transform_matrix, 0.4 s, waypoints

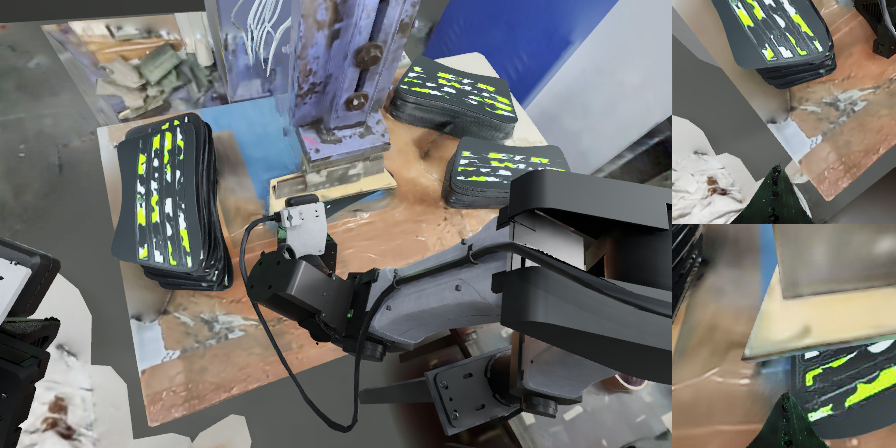R 283 -63 13, 83 10 -55, 2 -99 -14, 0. L 165 167 206, 45 -32 -83, -59 -81 -1, 0. Camera 60 2 574, 36 -24 -90, -28 -95 14
right matrix: 0.557 0.023 0.830 0.283 -0.105 -0.990 0.098 -0.063 0.824 -0.141 -0.549 0.013; gripper: 0.000
left matrix: 0.667 -0.592 0.452 0.165 -0.495 -0.806 -0.325 0.167 0.557 -0.007 -0.830 0.206; gripper: 0.000

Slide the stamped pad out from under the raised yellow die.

right matrix: 0.558 0.022 0.830 0.283 -0.095 -0.991 0.090 -0.070 0.824 -0.129 -0.551 0.012
left matrix: 0.667 -0.592 0.453 0.165 -0.495 -0.806 -0.325 0.166 0.557 -0.007 -0.830 0.206
